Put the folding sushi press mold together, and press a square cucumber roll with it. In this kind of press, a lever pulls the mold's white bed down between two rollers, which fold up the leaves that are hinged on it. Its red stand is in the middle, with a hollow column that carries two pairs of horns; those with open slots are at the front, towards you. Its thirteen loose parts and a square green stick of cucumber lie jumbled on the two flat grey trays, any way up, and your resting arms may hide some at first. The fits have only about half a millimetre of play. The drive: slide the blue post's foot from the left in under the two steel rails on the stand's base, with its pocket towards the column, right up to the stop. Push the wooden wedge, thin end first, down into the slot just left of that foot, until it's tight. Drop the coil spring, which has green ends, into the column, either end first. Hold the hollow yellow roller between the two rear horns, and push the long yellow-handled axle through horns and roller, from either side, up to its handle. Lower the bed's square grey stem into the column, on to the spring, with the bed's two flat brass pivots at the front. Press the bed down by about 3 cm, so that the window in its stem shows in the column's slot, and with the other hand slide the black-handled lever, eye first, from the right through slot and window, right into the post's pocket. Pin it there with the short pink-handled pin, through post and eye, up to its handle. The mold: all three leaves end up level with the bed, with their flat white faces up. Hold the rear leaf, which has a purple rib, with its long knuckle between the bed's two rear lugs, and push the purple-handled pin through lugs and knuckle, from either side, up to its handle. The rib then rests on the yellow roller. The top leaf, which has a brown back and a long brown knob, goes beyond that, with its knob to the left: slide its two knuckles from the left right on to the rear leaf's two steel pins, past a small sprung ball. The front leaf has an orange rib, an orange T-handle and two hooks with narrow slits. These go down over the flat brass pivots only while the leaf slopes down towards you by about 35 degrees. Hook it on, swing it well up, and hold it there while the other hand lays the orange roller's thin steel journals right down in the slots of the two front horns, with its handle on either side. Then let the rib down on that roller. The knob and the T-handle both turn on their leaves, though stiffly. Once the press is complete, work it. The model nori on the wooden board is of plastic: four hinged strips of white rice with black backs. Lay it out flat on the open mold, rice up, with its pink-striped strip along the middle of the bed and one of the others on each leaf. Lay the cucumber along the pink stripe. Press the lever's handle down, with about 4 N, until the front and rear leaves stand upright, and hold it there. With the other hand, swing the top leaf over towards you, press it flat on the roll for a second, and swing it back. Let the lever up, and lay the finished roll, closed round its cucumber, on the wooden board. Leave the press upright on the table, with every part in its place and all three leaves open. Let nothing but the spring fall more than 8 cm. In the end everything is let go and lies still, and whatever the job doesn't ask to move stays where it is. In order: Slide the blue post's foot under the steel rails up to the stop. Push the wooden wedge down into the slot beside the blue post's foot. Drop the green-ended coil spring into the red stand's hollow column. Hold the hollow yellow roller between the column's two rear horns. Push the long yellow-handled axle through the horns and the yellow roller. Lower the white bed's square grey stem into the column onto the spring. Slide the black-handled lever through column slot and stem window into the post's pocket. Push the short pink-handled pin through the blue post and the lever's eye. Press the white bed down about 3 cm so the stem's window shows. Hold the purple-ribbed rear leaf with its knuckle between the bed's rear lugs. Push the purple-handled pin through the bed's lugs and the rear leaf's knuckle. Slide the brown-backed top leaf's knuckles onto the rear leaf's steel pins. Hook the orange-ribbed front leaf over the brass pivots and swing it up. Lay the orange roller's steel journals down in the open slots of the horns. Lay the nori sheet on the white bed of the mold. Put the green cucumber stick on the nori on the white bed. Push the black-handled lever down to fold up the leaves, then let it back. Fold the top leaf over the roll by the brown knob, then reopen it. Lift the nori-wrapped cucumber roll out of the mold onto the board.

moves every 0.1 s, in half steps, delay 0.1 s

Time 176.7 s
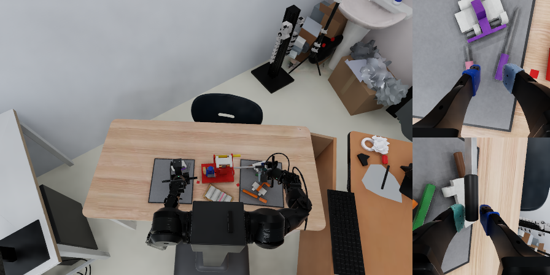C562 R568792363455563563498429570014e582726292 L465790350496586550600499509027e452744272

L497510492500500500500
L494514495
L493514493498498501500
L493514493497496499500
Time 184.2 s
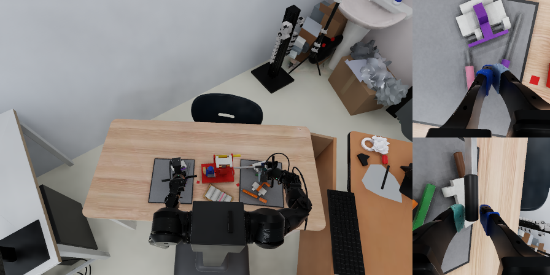C562 R568792363455563563498429570014e582726293 L464791352495586550599498513000e454745273

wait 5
R507500503 L510494490498502501529
R512500504 L518488483500504500529
R514502503500498500490 L522490483502506499520
R501500504 L508502487500502500500
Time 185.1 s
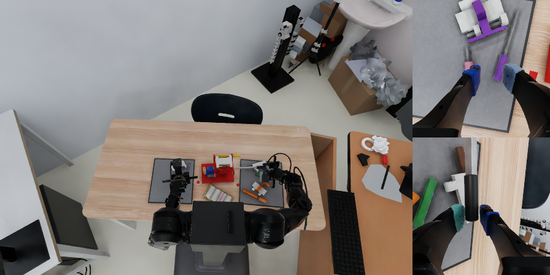C562 R570792363455564562498429571014e582725293 L465790350495586550599499511027e453745272

R493500505 L499512491500498500500
R489498502 L495514493500496500500
R489498502501500502490 L496518491497496499500
R488498501 L495516493497496499500
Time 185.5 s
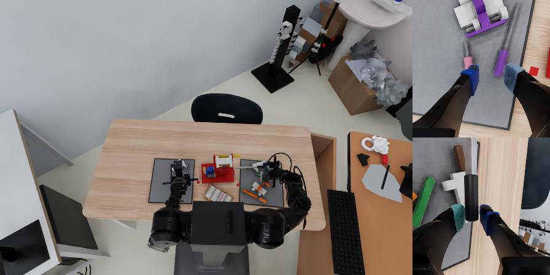C562 R570792363454563562498429570014e581726294 L465791348495586551599499512028e454745270

R492502498 L495516493499494498500e516504491
R492500498 L497512495e516504491
R496500498 L501510494
L499504498
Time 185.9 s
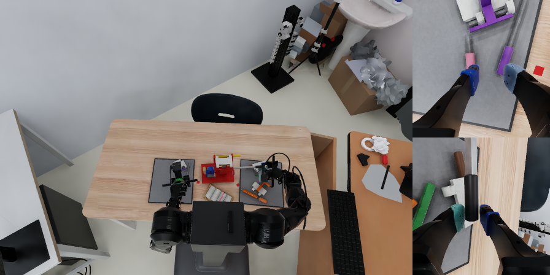C562 R568792363454563562497429570014e581726293 L464793347494587550599499515028e455745269

hold
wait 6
L511502512500506500500
L519506524500514500500
L506516520500506500500
